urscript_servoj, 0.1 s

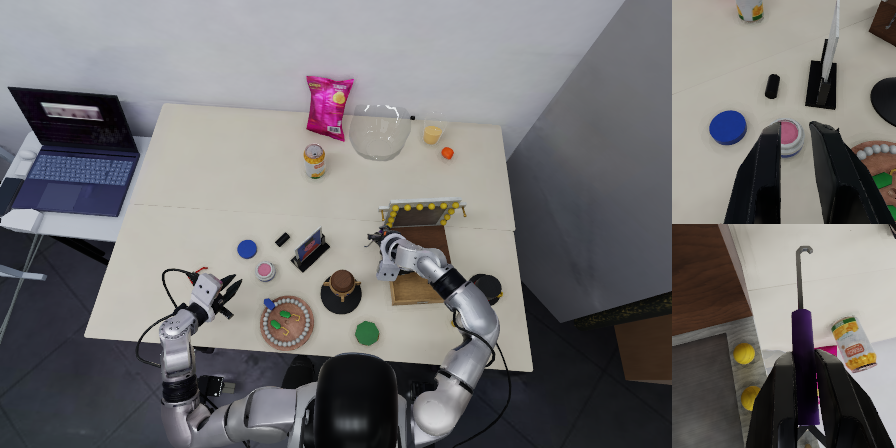R joints -94 -48 79 18 -42 -32 38, 408 -56 141, 56 26 -79, -10 96 25, 12. L joints 17 58 48 -20 -45 44 -53, 257 284 173, 77 -47 -42, -52 -85 0, 16. Camera 56 42 1001, 40 2 -92, 7 -100 1
servoj([-1.6344, -0.8435, 1.3720, 0.3224, -0.7319, -0.5565, 0.6551]) # right
rq_move(219) # right
servoj([0.2932, 1.0070, 0.8436, -0.3466, -0.7925, 0.7725, -0.9210]) # left
rq_move(206) # left

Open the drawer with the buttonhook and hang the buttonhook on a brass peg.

servoj([-1.6446, -0.8453, 1.3650, 0.3318, -0.7282, -0.5572, 0.6554]) # right
rq_move(255) # right
rq_move(201) # left
